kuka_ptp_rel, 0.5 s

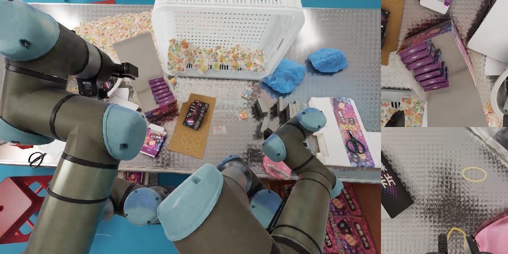R joints 38 -114 150 -126 -90 -178, 254 -312 62, 0 0 -100, -81 -59 0, 19. L joints 74 -126 112 -103 -83 -15, 372 269 417, 46 1 -89, -2 100 0, 88. Camera 34 38 852, 37 2 -93, 1 -100 -2

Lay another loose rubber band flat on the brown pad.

R: PTP_REL {A1 31.98, A2 1.90, A3 -0.74, A4 -1.52, A5 -0.04, A6 34.75}
R: GRIP(19.4)
